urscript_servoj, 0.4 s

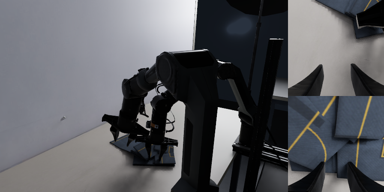R joints 51 123 -85 -2 52 109, 274 29 30, 7 5 -100, -84 -54 -9, 33. L joints -26 92 -59 2 38 41, 329 151 142, 37 -16 -91, -88 -37 -29, 40. Camera -127 648 513, 56 -77 -30, -81 -59 0
servoj([0.8833, 2.1508, -1.4893, -0.0290, 0.9118, 1.9037]) # right
rq_move(172) # right
servoj([-0.4590, 1.6067, -1.0324, 0.0274, 0.6703, 0.7198]) # left
rq_move(154) # left

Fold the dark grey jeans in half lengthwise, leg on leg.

servoj([0.8867, 2.1432, -1.4827, -0.0292, 0.9145, 1.9073]) # right
rq_move(212) # right
rq_move(151) # left
